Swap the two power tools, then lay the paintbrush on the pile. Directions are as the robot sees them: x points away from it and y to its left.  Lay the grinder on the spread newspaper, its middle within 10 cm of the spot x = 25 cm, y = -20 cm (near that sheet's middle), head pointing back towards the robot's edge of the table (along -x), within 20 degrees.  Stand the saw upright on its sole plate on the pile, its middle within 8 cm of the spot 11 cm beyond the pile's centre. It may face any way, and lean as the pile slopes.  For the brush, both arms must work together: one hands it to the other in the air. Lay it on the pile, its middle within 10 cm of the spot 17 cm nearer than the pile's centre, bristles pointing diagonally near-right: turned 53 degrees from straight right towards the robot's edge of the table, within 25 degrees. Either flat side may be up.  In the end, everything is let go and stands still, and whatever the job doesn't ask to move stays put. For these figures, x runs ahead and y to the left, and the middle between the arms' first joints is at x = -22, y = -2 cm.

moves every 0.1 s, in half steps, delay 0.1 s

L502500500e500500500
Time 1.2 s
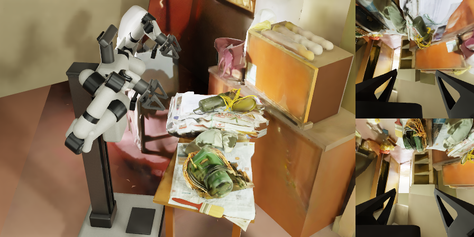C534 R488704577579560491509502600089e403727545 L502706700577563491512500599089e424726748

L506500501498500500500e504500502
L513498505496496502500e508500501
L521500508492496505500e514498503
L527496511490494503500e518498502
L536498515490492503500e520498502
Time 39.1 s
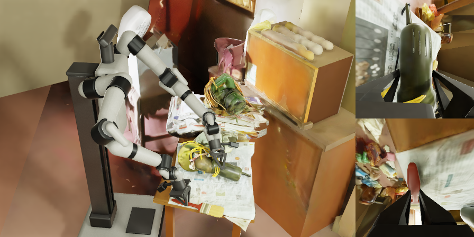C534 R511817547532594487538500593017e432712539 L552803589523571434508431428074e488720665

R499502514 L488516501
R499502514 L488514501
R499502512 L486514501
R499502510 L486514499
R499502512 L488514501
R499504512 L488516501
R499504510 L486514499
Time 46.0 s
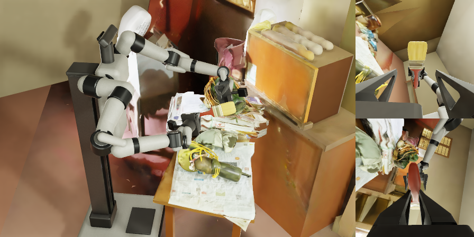C534 R524738608544506590476405519017e428725539 L552732622482487402472406517089e490715704

L460524460499504506500
L457526452499504506500
L457528448499504506500
L461526448499504506500
L465522451499504506500
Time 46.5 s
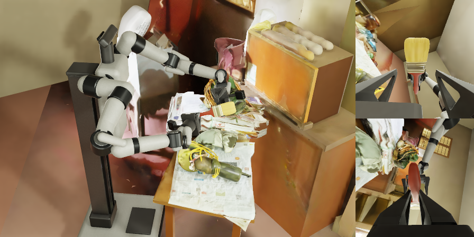C534 R524738608544506590476405519017e428725539 L547731613482487403470406518089e490718704

L469522455499504508500
L472522465499504508500
L473522473501504508500
L476524480501504508500
L477524486499504508500
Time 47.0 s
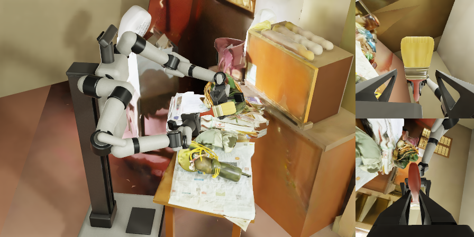C534 R524738608544506590476405519017e428725539 L546731607482487402470406518089e490719702

L477524488499504508500
L477526488499504508500
L479526490501504508500
L479526490501504508500
L477526490501504508500
L477528488501504508500
L477526490499506508500
L479526490499504508500
L479526490501504508500
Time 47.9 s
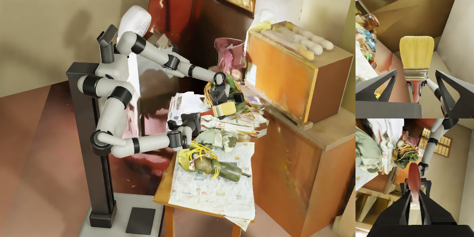C534 R524738608544506590476405519017e428725539 L545730607481486403470406519089e490719702

L479526490501504508500
L479526492501504508500
L479526490501504508460
L481526492501504508460
L481526492501504508460
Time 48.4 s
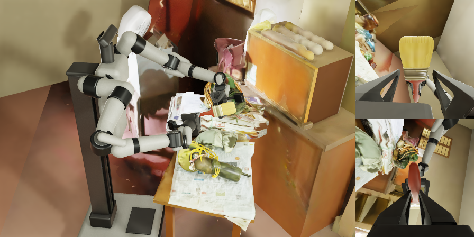C534 R524738608544506590476405519017e428725539 L545731607482487403470406519055e490719702

L479526490501504508460
L479526490501504508460
L479526490499504508460
L479526490499504508460
L479526490501504506490
